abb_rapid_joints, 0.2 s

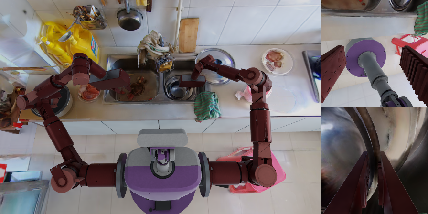R joints 24 86 -45 -58 129 55 39, 564 -192 -28, -2 9 -100, 0 -100 -9, 7. L joints -31 60 -27 -100 -115 101 -79, 396 188 356, 0 -34 -94, -2 -94 34, 56. Camera 12 2 1221, 32 0 -95, -2 -100 -1
T_ROB_R: MoveAbsJ [24.1,86.1,-45.4,-58.5,129.1,55.0,38.5], vmax, fine, tool0;
T_ROB_R: g_MoveTo 6.7;
T_ROB_L: MoveAbsJ [-31.3,59.7,-26.9,-100.4,-114.6,100.7,-79.2], vmax, fine, tool0;
T_ROB_L: g_MoveTo 56.1;

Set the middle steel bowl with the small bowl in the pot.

T_ROB_R: MoveAbsJ [29.8,84.5,-44.1,-61.4,130.9,58.0,38.6], vmax, fine, tool0;
T_ROB_R: g_MoveTo 0.0;
